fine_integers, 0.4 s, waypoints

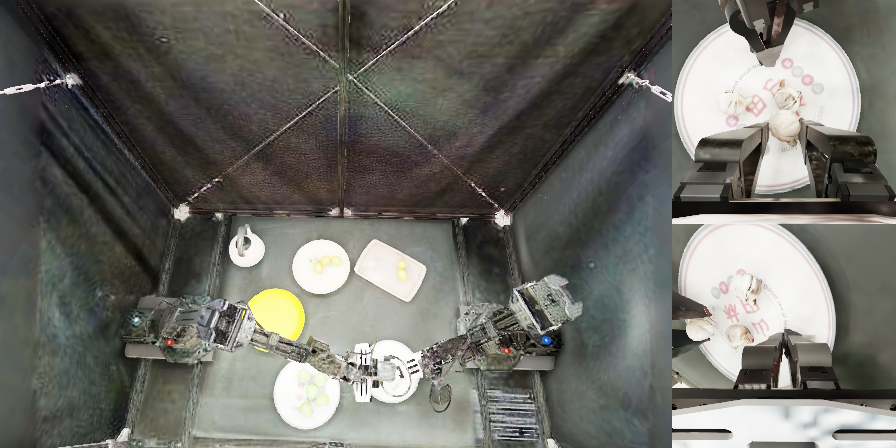R -104 -204 17, -16 36 -92, 35 -85 -40, 0. L -121 -121 40, 0 -57 -82, -100 -1 0, 23. Camera -233 1 1252, 45 1 -89, 3 -100 0
-10392,-20410,1680,-26874,-5332,1197,0,-12134,-12098,4025,18819,-18626,5880,2327

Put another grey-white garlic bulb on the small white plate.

-10204,-21185,1080,-27170,-5389,1184,0,-12734,-12113,2025,18709,-18864,5807,3940
